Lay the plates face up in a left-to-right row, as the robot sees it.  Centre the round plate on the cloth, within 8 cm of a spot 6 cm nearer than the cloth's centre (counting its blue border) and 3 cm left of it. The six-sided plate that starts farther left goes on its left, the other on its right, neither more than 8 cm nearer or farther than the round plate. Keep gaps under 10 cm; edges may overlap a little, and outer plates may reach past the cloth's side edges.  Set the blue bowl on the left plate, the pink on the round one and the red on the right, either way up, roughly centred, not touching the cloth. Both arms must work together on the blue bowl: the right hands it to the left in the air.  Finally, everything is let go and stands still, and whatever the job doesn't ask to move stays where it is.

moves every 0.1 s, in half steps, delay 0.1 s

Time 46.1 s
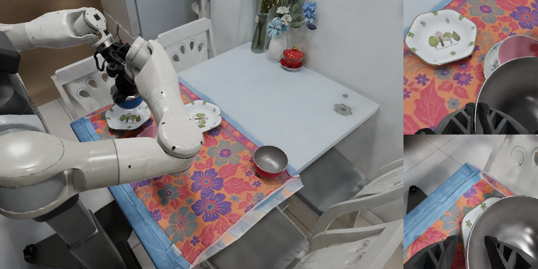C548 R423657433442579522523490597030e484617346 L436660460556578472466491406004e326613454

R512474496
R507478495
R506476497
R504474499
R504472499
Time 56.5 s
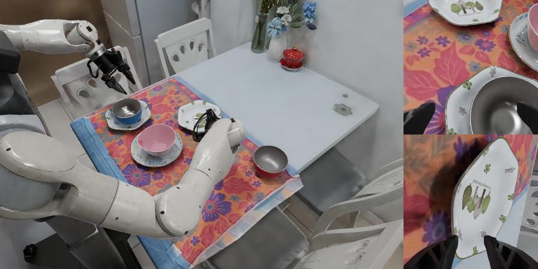C548 R508692434484563576465425555026e480640317 L422676474559577476475490404078e318608450

R495532505
R495530509
R494530515e502494518
R495526519e503492524
R497522521
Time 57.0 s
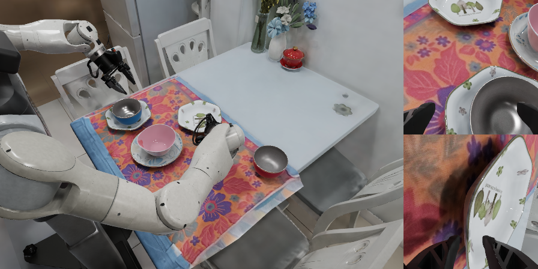C548 R507699436483563575465424556026e479640321 L422676474559577476475490404078e318608450

R495518525
R495518525
R496514519
R498510514
R499506508500500498475
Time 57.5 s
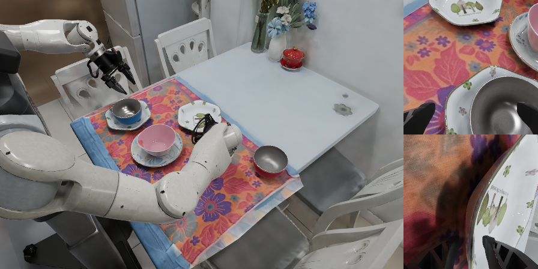C548 R506703440483564575465425556026e479640326 L422676474559577476475490404078e318608450

R501506504500500498475
R500504502500500500488
R500506500e506492501
R500494500e510488497
R500484498
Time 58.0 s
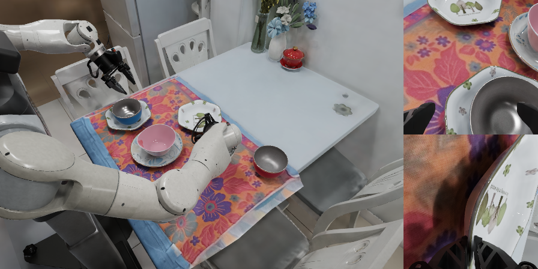C548 R506703441483563575465424556005e479639326 L422676474559577476475490404078e318608450

R502474500
R501466504
R501458508
R499458508
R499460506
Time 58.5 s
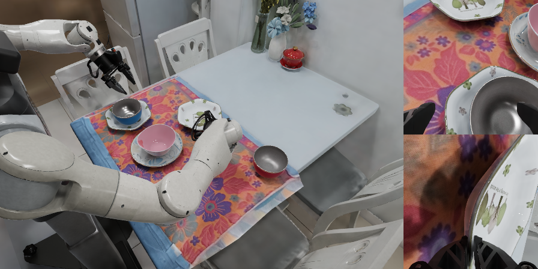C548 R506697440483565574465426557005e481638324 L422676474559577476475490404078e318608450

R501460506
R501458508
R501460508
R501460508e513480494
R501460506e513478492
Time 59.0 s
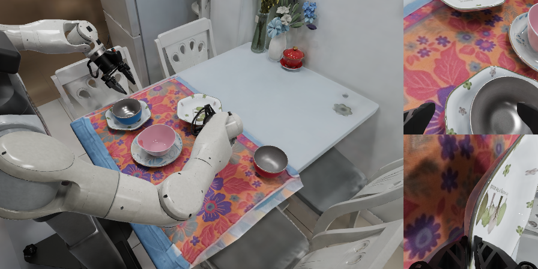C548 R506690440483564575465425556005e482636322 L422676474559577476475490404078e318608450

R503462506
R499466506
R501476506
R501484506
R501490504
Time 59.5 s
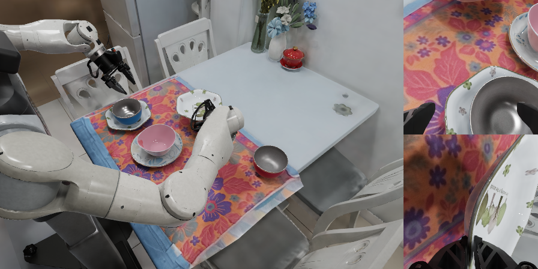C548 R506685440483565574465425556005e484633321 L422676474559577476475490404078e318608450

R501490506
R501492506
R501492506
R503492506
R503492506
R501492506
R499492506
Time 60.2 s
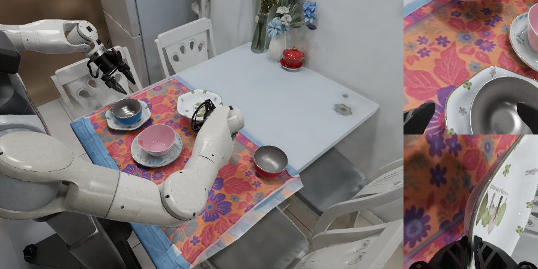C548 R506685440483564575465425556005e484633321 L422676474559577476475490404078e318608450

R499492506
R499492506
R499492506
R499492504
R498496502
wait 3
R498500500e500502498
R490502497503500504497e495510493
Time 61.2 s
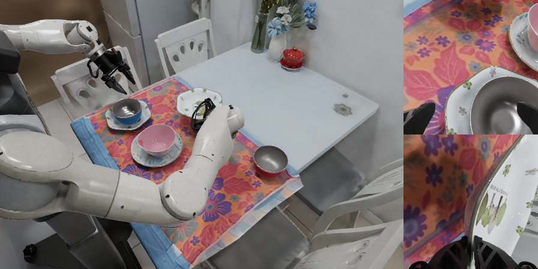C548 R506684441483564575465425556005e483634320 L422676474559577476475490404078e318608450

R479506493505500507497e490520485
R468512486506502511497e483530476
R463512479508502515497e478538469
R462510473509504519497e471544462
R463510465511506519497e464546455
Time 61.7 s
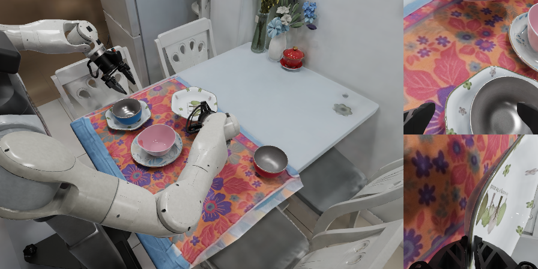C548 R499685438478556580474418551005e479641314 L422676474559577476475490404078e318608450

R468506456513508518497e457548447
R474506445511510519497e449548440
R483504434510512517497e444542433
R492502424510516515497e439538425
R498502411508518511497e433530420
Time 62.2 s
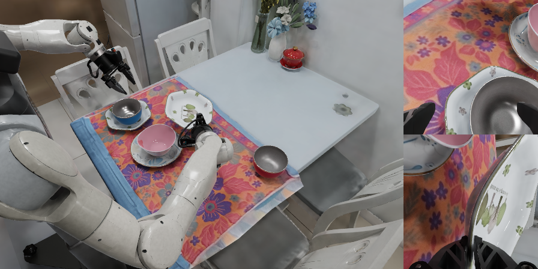C548 R494685425479544587492410543005e466651300 L422676474559577476475490404078e318608450

R505502400505518507497e430522419
R511502389503518504497e428510417
R512502383498518500497e428500415
R512500379495518497497e428490417
R508494378493516493497e430480419
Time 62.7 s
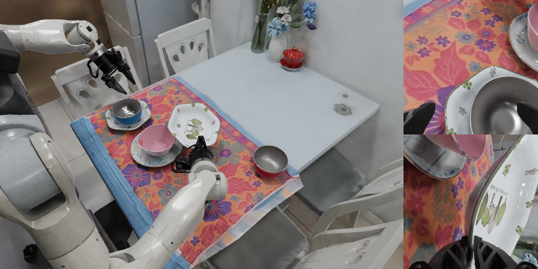C548 R497684398493542591501409542005e449653280 L422676474559577476475490404078e318608450

R504492380489514491497e435470422
R501488387486510488497e440462427
R496486394484508488497e446456433
R491484404482506488497e451452440
R489484417482502486497e458450447
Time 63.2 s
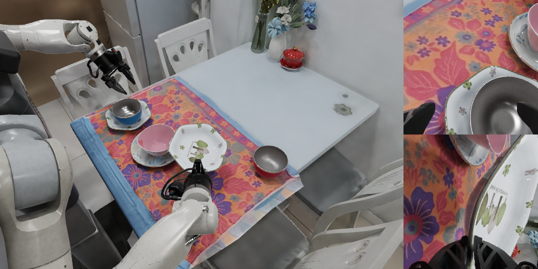C548 R498680370507552585497415552005e435645263 L422676474559577476475490404078e318608450

R486482429484500488497e464452455
R484484440485498490497e471454462
R481486452485498490497e476458469
R483488464487498492497e483464476
R487492476491498495497e490474483
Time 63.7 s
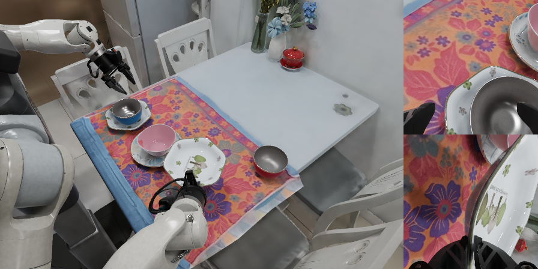C548 R495676356513561578489423562005e428636254 L422676474559577476475490404078e318608450

R492498485495498497497e495484491
R495500495e499492496
R496502499
hold
R496502501
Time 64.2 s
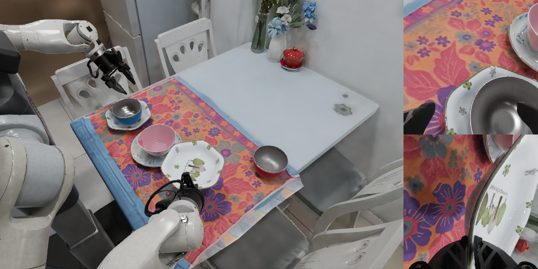C548 R495675355513562577488424564005e426633252 L422676474559577476475490404078e318608450

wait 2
R498512500
R498524500
R500530500e511490494
R500532500e513486492
R497536496
R497534496
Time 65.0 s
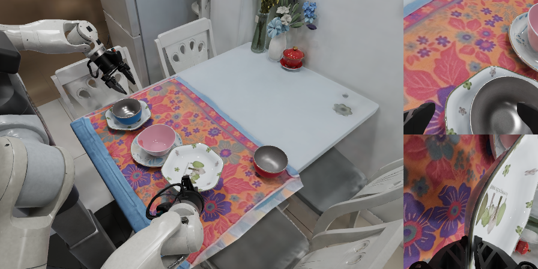C548 R494682355513562577487424564005e428631252 L422676474559577476475490404078e318608450

R500530498
R502530500e512494498
R502532500e514492498
R499534496
R499534496
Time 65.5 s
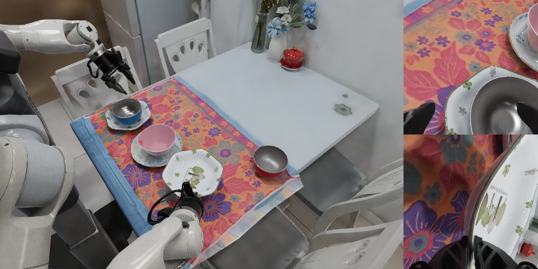C548 R494688355513562577487424564005e429631252 L422676474559577476475490404078e318608450

R502530500
R502530500
R502530500
R502530500
R500530500
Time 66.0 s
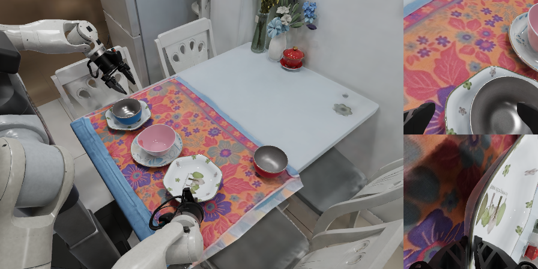C548 R494696355513562577487424564005e430633253 L422676474559577476475490404078e318608450

R500530500
R500530498
R502526498
R502520500
R502512500500500502522
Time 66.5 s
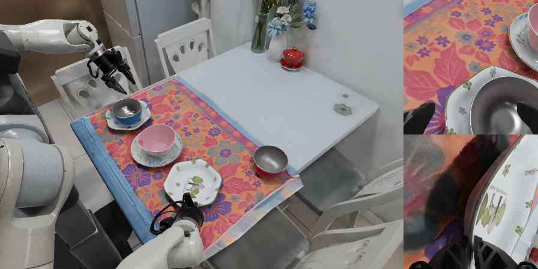C548 R494702355513562577487424564005e431635254 L422676474559577476475490404078e318608450

R502506500500500500522
R500504500500500500516
R498502500
R499496492
R500490482
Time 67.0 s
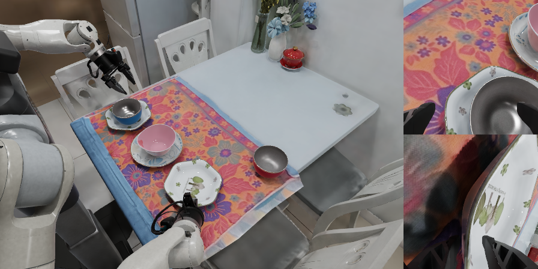C548 R494701355513561578487423563025e431635254 L422676474559577476475490404078e318608450

R499490476
R499488476
R497486478
R499484480
R498480486
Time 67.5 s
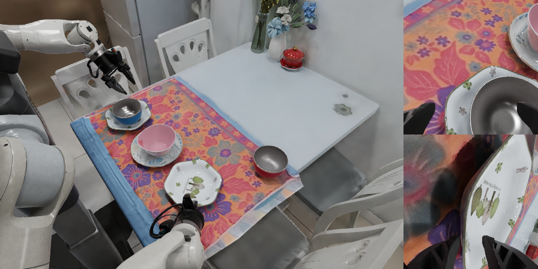C548 R494697351512561578487423563025e429632252 L422676474559577476475490404078e318608450

R499476492
R499476494e503478490
R499482494e505478489
R499484494
R499482496
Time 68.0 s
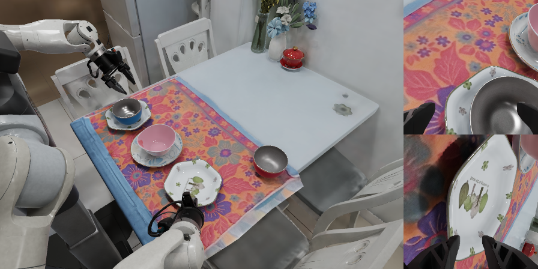C548 R494690350513561578487423563025e429627250 L422676474559577476475490404078e318608450

R499480496
R499480496
R499490496
R497500496e503490495
R497506494e503490495
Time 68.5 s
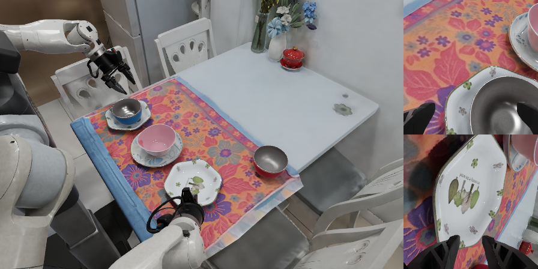C548 R494686350513561578487423563025e428626249 L422676474559577476475490404078e318608450

R499506496
R501504496
R501504496
R501506496
R499506496
R499506496
R499506496
R501506496
R501506496
R499506496
R504504499498502502500e502502502
R513502506502506502500e506508503
R529498518508512503500e511516509
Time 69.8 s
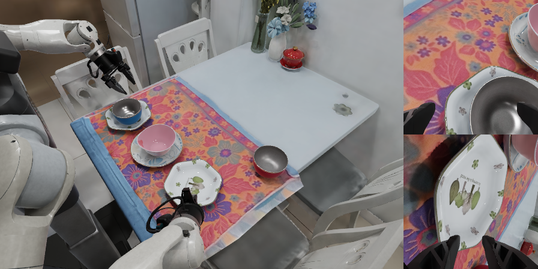C548 R495686350513561578488423562025e430626250 L422676474559577476475490404078e318608450

R540496527513518506500e518524514
R553494533515524510500e525532519
R562494540518526512500e530538524
R571496545518528516500e538540529
R577496548519532520500e545540534
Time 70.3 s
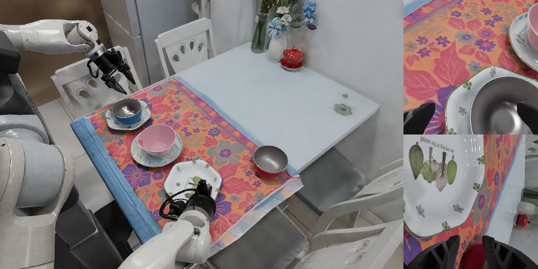C548 R507684358524552582506415552025e435632254 L422676474559577476475490404078e318608450

R580498552519534522500e550540540
R578502554518532526500e555536545
R576506556516532532500e561532550
R574508556513532535500e566524554
R566512556509528537500e568516555
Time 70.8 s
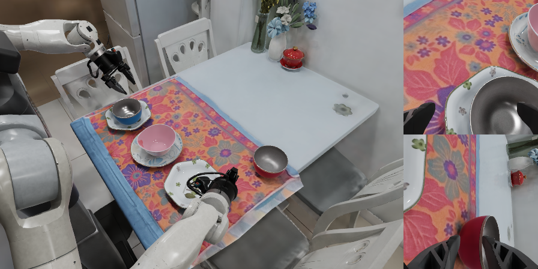C548 R528684373538546580545415528025e449641266 L422676474559577476475490404078e318608450

R560512554507526539500e570508557
R553510551504526542500e570500557
R545508548500524542500e570492555
R536502544497520541500e568482553
R531498538495518541500e563474550
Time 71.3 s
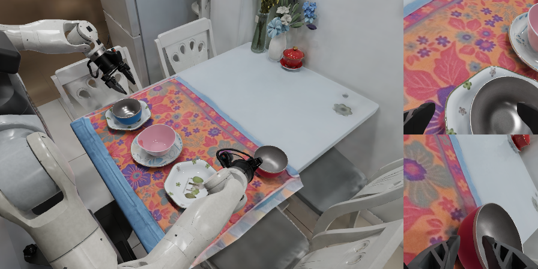C548 R539687384536557573576436512025e464641278 L422676474559577476475490404078e318608450

R526492531493518539500e559470548
R521484523493518537500e554464543
R516478516495516537500e547460536
R513476508494514533500e543460531
R513472504494514529500e536460527
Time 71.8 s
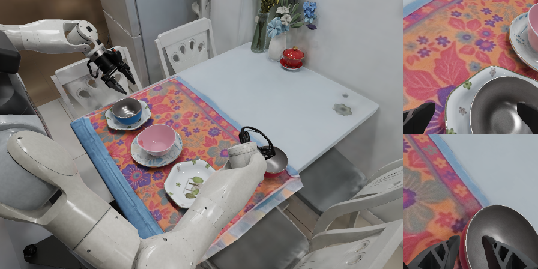C548 R543683391522572565596471500025e479633289 L422676474559577476475490404078e318608450

R508472503494512527500e530464524
R508472499495510523500e525468519
R508476497496508517500e518472514
R506480497498506512500e513480508
R504488497499504508500e507488505
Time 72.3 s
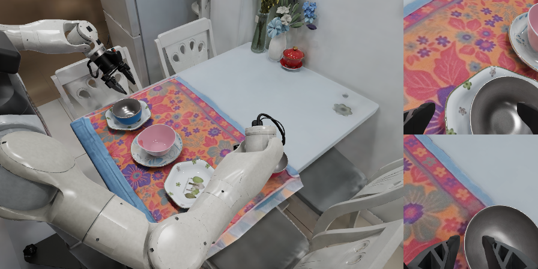C548 R544677392513578561599489493025e484626293 L422676474559577476475490404078e318608450

R504498497e502494502
R501502496
R501502496
hold
hold
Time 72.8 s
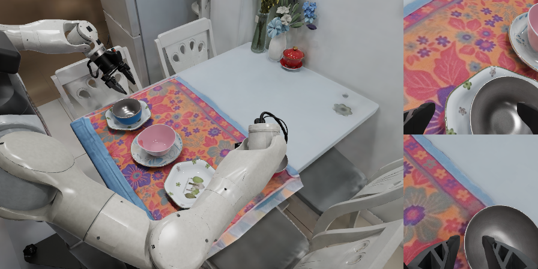C548 R544676391512578561599491492025e485625294 L422676474559577476475490404078e318608450

hold
R500512498500500500505
R500524500500500500505
R498532500
R496534503
R496534501
R496534501
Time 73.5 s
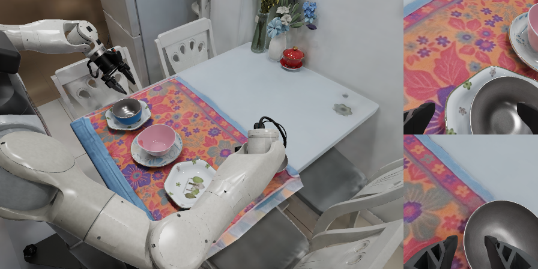C548 R545682391513578561599490491030e484626294 L422676474559577476475490404078e318608450

R496532503
R496532503
R497532506
R497532510
R498530514
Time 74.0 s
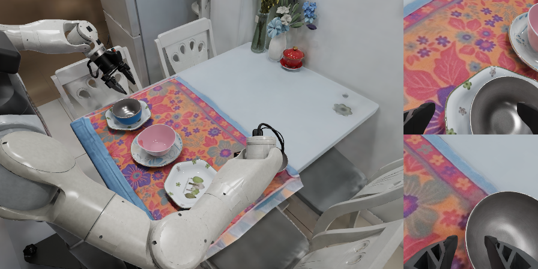C548 R544689392513578561599490492030e484629296 L422676474559577476475490404078e318608450

R500528516
R500518512
R502514512
R504514514
R500514514
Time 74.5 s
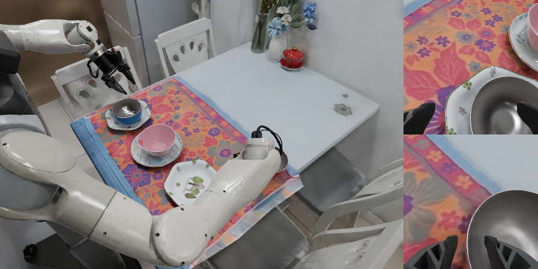C548 R545694395513578561599491491030e484631300 L422676474559577476475490404078e318608450

R499512510
R501510510
R499508508500500500471
R499504506500500500471
R499504504500500500484
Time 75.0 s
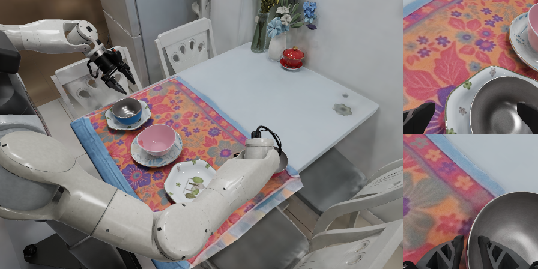C548 R545696396513578561599491491011e484632302 L422676474559577476475490404078e318608450

R498502502
R498492502
R498482502
R498472502
R501468504
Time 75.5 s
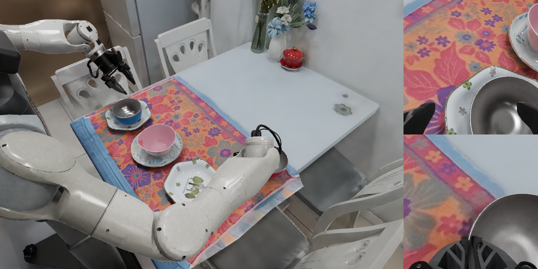C548 R545694396513579560599491491004e484631302 L422676474559577476475490404078e318608450

R501468504
R501470504
R500480502
R501490504
R500496502
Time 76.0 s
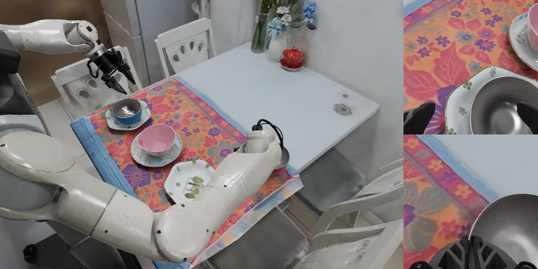C548 R545689397513579561599491491004e485629300 L422676474559577476475490404078e318608450

R500496502
R500496502
R500496502
R500496502
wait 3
R492496501500496498497e499498496
R471490498503482495497e497494480
R442484492505464495497e495488460
R408488476505450493497e492480445
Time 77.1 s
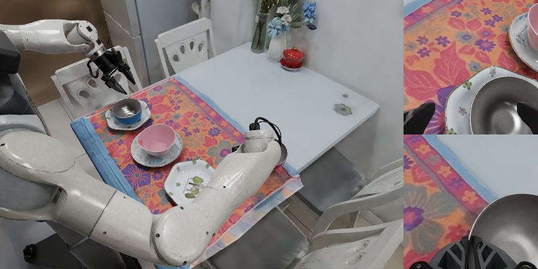C548 R540685397506576564599488504004e484627296 L422676474559577476475490404078e318608450

R376488462503438494497e489474433
R349496440499428496497e484468427
R334500422495422497497e482462430
R333506402492422499497e479458432
R342506392490426501497e480458440
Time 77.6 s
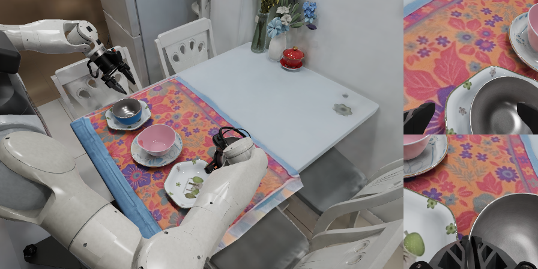C548 R503682381469577556576485563004e481620280 L422676474559577476475490404078e318608450

R366508393490436503497e479460450
R397506411492452503497e483468464
R438506442494472503497e489480477
R472504475496488501497e497492492
R493504495
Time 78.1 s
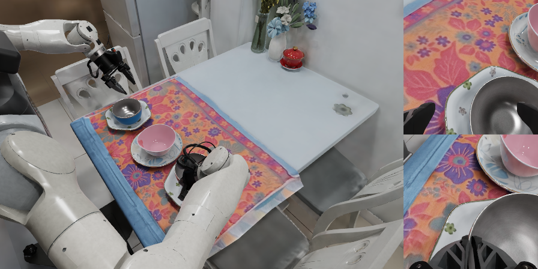C548 R481683363451579537549490587004e477612272 L422676474559577476475490404078e318608450

hold
hold
hold
R498512498
R498520500
R498528500500502500497
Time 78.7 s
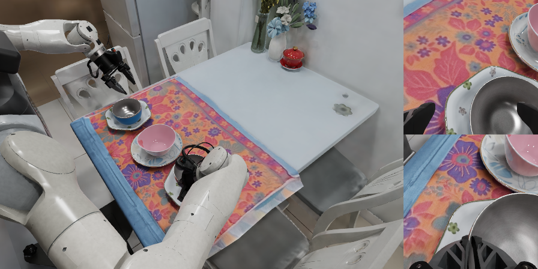C548 R481685362451579536548490587004e477613272 L422676474559577476475490404078e318608450

R498530500
R498532498500502498497
R498524500
R496522499
R498522500
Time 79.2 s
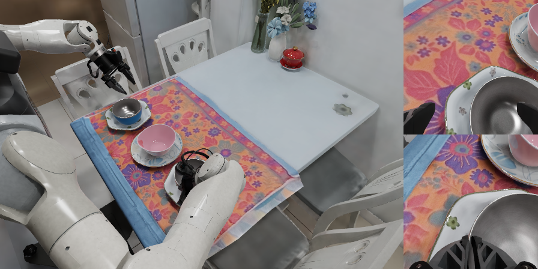C548 R481691363453580537550489586004e477614272 L422676474559577476475490404078e318608450

R498522498
R498516500
R498510500500500502527
R500506500500500502527
R500504498500500500520
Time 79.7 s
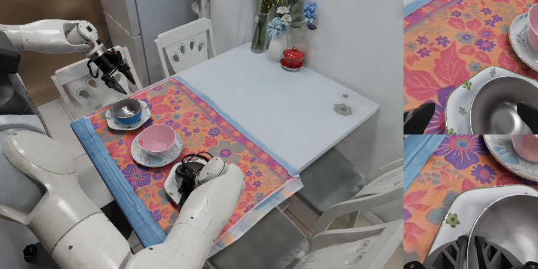C548 R481694363452580537550489586027e477616273 L422676474559577476475490404078e318608450

hold
R499492496
R501482494
R505474493
R507472493
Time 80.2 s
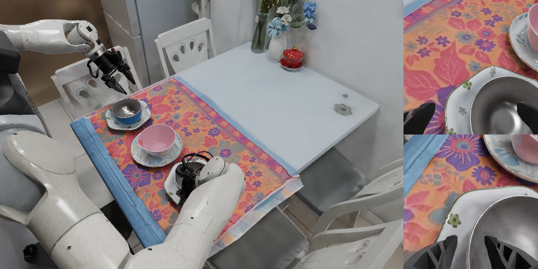C548 R481691362452579537549490586030e477614272 L422676474559577476475490404078e318608450

R507470493
R507474495
R504474497
R502472498
R502470500
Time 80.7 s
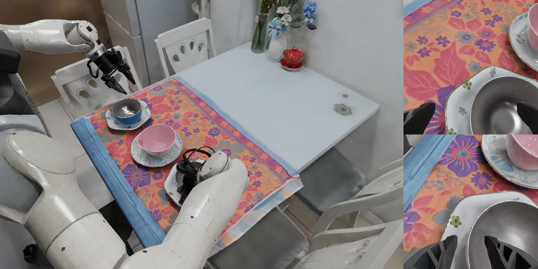C548 R482685361452580537549490586030e477612271 L422676474559577476475490404078e318608450

R502474500
R502474500500500500540
R502474498500500500540
R502474500500500500536
R502474500500500500517
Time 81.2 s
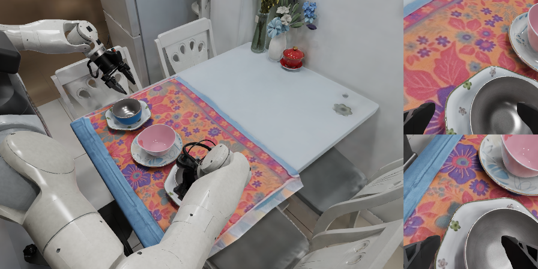C548 R482678361452579537549490586073e476609270 L422676474559577476475490404079e318608450

R502484500502500500507
R502494500
hold
hold
hold
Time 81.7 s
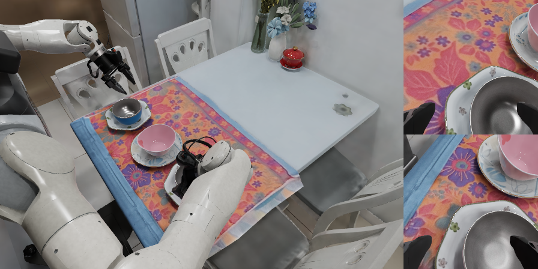C548 R483676361452579537549489586080e476608269 L422676474559577476475490404079e318608450

hold
hold
hold
hold
hold
